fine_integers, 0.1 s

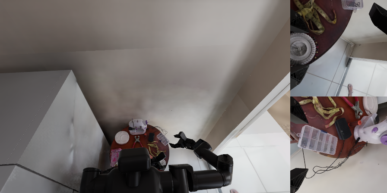R 417 -318 82, 48 57 -67, 77 -64 0, 89. L 233 -211 26, 26 -50 -83, -89 -46 0, 67. Camera -113 -70 1346, 66 -1 -75, -3 -100 -2
41735,-31766,8212,-23471,-10945,-10519,8934,23287,-21117,2623,23412,-14184,7212,6741

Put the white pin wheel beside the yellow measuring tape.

41753,-31768,8223,-23482,-10941,-10511,8932,23543,-21444,2111,23373,-14171,7402,2625
